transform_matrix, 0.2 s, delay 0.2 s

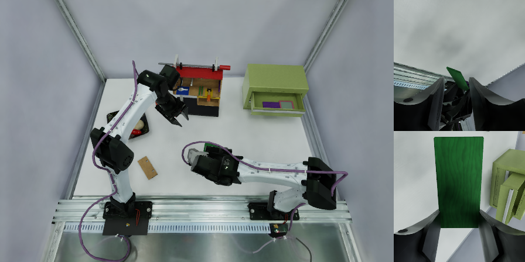R 196 -92 142, 75 3 -66, 66 -18 73, 52. L 315 75 223, 13 -24 -96, 69 -67 26, 36. Camera -174 2 951, 51 1 -86, 1 -100 -1
right matrix: 0.097 0.656 0.748 0.196 0.983 -0.183 0.033 -0.092 0.158 0.732 -0.663 0.142; gripper: 0.052
left matrix: 0.711 0.691 0.134 0.315 0.700 -0.674 -0.235 0.075 -0.072 0.261 -0.963 0.223; gripper: 0.036

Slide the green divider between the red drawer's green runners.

right matrix: -0.197 0.499 0.844 0.216 0.976 0.183 0.119 -0.056 -0.095 0.847 -0.523 0.172; gripper: 0.011
left matrix: 0.475 0.868 -0.141 0.284 0.762 -0.487 -0.427 0.065 -0.439 0.095 -0.893 0.221
